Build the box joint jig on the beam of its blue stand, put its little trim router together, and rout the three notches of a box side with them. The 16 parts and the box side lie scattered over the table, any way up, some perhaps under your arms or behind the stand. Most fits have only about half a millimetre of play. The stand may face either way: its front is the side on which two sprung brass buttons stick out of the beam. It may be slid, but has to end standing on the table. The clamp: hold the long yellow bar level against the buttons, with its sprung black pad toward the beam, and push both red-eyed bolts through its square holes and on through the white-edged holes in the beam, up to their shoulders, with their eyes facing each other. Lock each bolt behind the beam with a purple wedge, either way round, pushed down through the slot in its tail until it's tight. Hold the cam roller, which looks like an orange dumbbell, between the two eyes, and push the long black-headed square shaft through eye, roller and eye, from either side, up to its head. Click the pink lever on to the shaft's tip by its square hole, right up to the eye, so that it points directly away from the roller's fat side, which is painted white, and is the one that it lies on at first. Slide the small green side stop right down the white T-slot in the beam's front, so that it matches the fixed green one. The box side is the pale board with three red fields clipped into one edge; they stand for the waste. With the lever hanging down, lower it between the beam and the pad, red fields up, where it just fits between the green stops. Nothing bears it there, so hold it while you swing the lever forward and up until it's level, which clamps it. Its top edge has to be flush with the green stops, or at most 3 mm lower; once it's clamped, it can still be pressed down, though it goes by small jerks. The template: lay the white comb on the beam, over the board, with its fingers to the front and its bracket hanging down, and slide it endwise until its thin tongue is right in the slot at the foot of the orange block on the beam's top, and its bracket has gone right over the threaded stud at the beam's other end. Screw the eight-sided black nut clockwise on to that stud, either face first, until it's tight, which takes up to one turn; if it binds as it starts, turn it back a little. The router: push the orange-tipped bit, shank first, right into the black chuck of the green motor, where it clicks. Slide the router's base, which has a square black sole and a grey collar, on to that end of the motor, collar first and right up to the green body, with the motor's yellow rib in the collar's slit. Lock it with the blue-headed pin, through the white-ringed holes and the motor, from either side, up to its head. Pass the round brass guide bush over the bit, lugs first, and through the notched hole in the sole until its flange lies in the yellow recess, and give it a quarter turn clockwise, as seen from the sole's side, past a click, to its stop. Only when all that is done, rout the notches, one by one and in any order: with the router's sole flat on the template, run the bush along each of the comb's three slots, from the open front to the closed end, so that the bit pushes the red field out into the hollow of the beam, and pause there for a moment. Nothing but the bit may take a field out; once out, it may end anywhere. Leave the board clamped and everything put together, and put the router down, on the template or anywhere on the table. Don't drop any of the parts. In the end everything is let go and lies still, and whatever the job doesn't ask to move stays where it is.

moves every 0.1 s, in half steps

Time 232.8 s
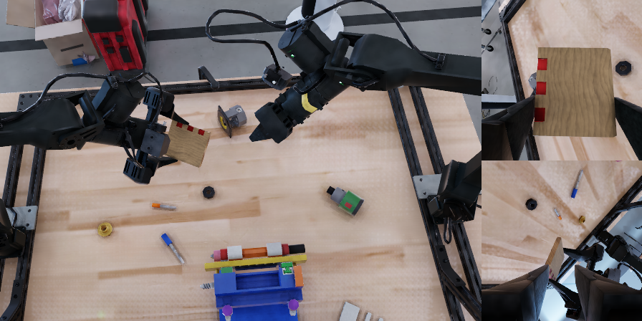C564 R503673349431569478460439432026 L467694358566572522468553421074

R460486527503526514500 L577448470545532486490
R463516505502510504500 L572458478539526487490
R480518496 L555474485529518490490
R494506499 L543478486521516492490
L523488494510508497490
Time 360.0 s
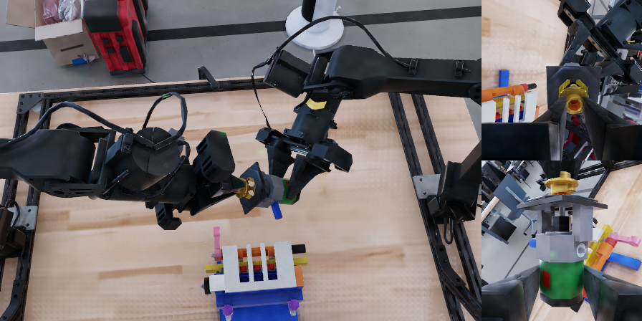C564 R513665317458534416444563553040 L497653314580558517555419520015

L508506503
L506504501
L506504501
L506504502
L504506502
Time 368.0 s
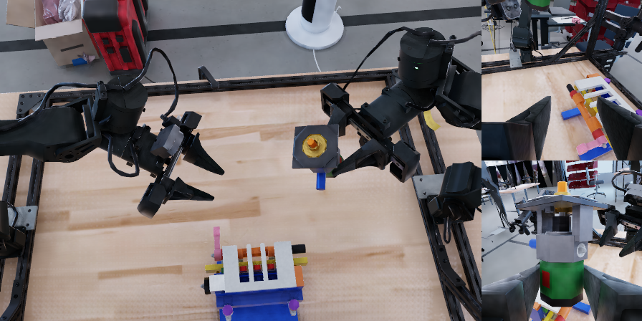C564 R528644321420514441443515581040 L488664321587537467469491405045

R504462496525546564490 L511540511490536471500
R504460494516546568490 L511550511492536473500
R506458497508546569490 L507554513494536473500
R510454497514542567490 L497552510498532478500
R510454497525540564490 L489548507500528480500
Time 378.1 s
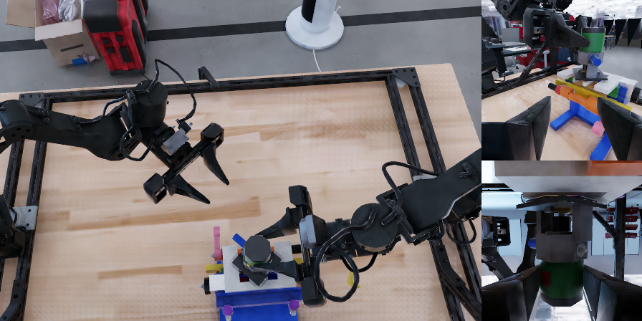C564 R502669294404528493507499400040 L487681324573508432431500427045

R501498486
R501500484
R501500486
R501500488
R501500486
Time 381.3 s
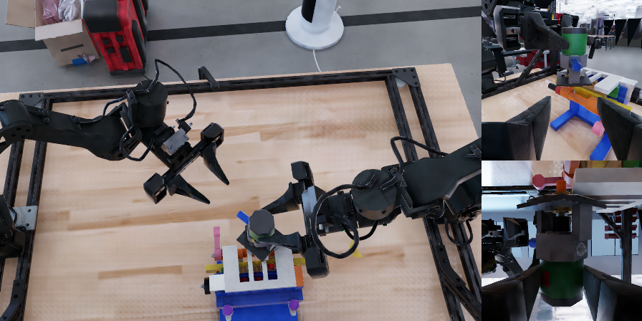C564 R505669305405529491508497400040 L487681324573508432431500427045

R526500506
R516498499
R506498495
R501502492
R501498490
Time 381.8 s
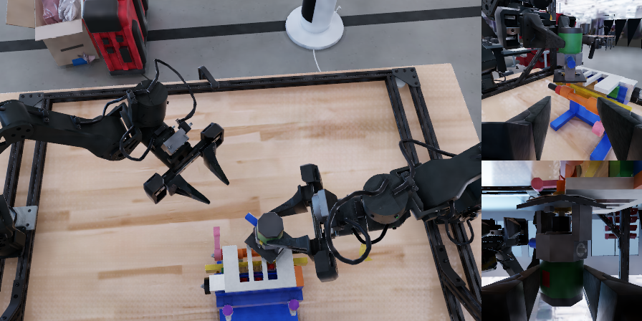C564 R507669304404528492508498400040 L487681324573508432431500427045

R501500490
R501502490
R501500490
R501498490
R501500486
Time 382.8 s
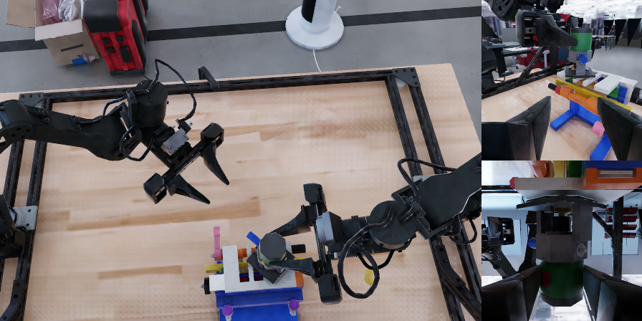C564 R508669295404528492508498400040 L487681324573508432431500427045

R501502486
R501500488
R501500488
R501500488
R501500488
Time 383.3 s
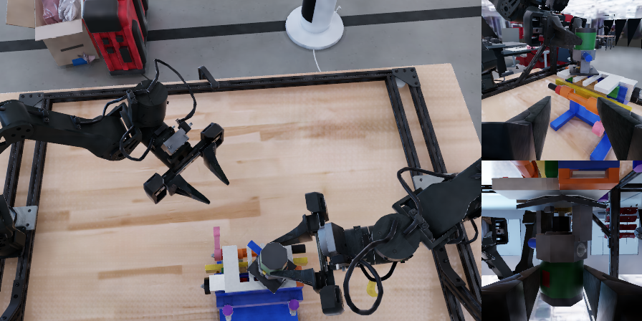C564 R508669291404528492508499400040 L487681324573508432431500427045

R501502486
R501500488
R501502488
R501500494
hold
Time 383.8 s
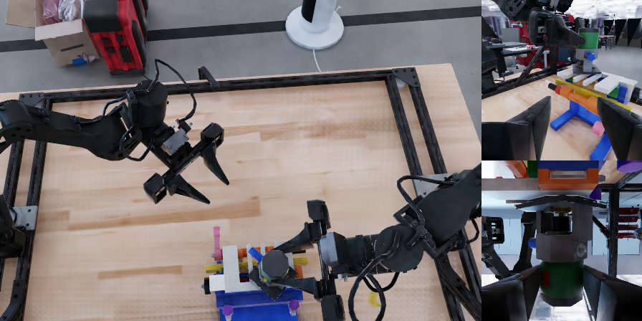C564 R509669289404527494507499400040 L487681324573508432431500427045

hold
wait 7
R500502500500500500531
R500500498500500500531
R500502500500500500527
R498496504500502500508
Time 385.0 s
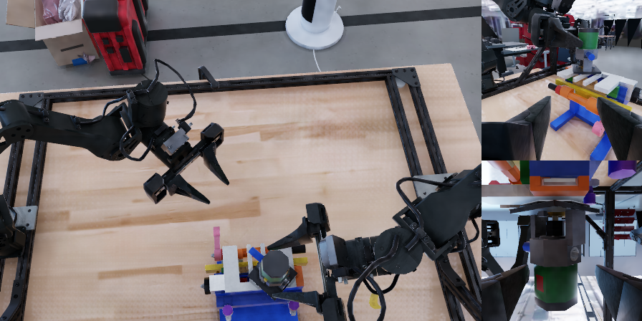C564 R509670287405528492508499400069 L487681324573508432431500427045

hold
hold
hold
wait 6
R514494501
R528488502
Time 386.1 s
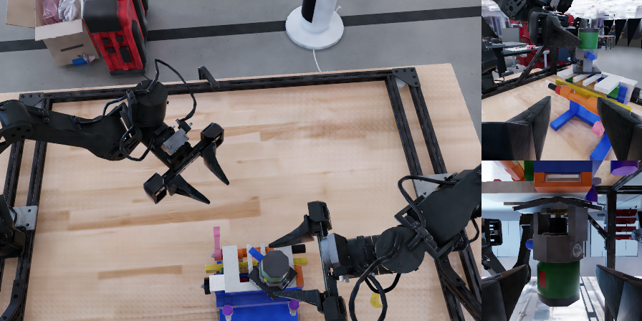C564 R510669288404529492508499400069 L487681324573508432431500427045

R550482502
R562476505
R564464505
R558456507
R544460506
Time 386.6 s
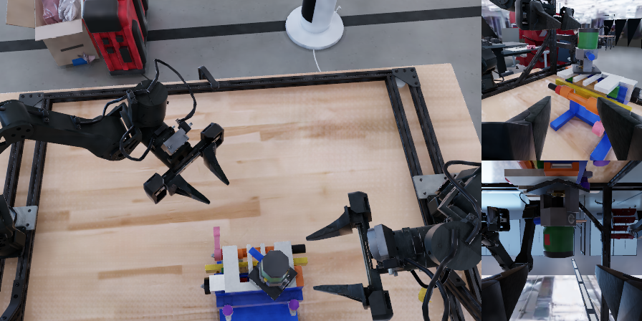C564 R523662289404528492508499400069 L487681324573508432431500427045

R532470507
R516486505
R506494502
hold
hold
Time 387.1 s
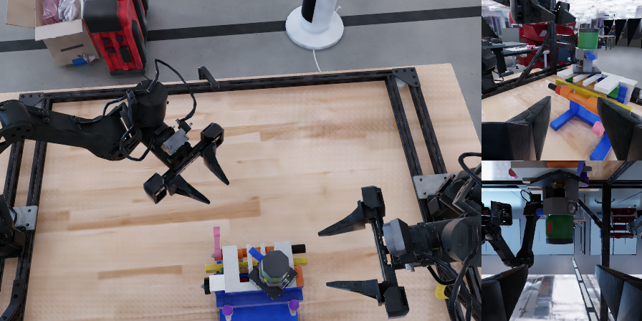C564 R527658289404528492508499400069 L487681324573508432431500427045

hold
hold
hold
hold
hold
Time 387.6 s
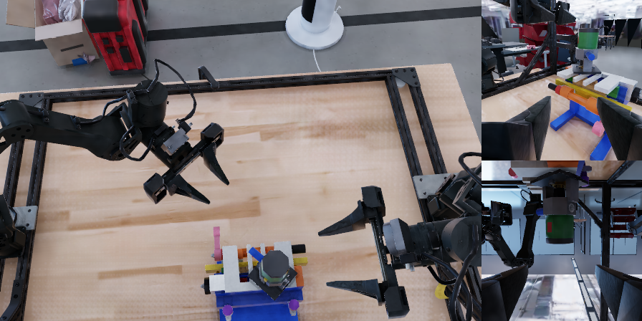C564 R527658289404528492508499400069 L487681324573508432431500427045

hold
hold
hold
hold
hold
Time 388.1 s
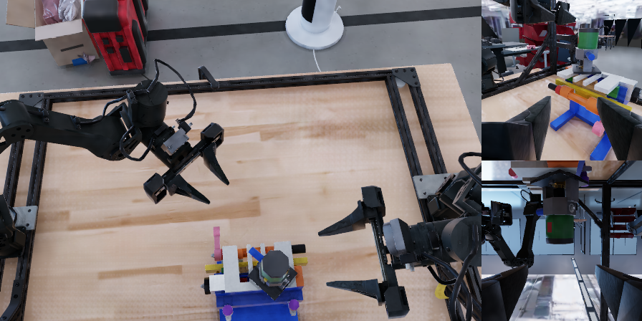C564 R527658289404528492508499400069 L487681324573508432431500427045

done
